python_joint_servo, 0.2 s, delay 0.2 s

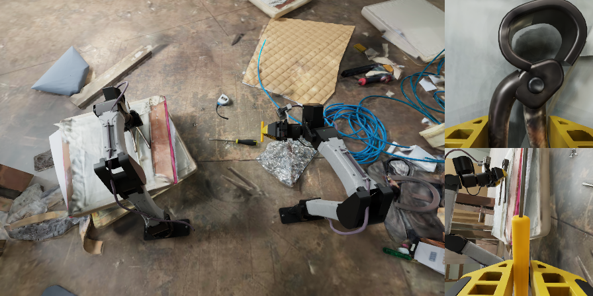R joints 3 78 63 -31 -63 32, 310 -140 266, 26 91 -31, 17 -36 -92, 11. L joints 14 117 114 -65 -2 -6, 459 435 170, 34 14 -93, 36 -93 -1, 40. Camera -43 80 902, 42 -6 -90, -11 -99 1
right.servo_j([0.060, 1.354, 1.105, -0.544, -1.105, 0.566])
right.gripper.move(0.011)
left.servo_j([0.252, 2.051, 1.983, -1.140, -0.044, -0.105])
left.gripper.move(0.040)

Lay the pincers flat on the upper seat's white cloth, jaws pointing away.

right.servo_j([0.194, 1.383, 1.065, -0.286, -1.082, 0.802])
right.gripper.move(0.000)
left.servo_j([0.251, 2.053, 1.989, -1.146, -0.068, -0.170])
left.gripper.move(0.000)
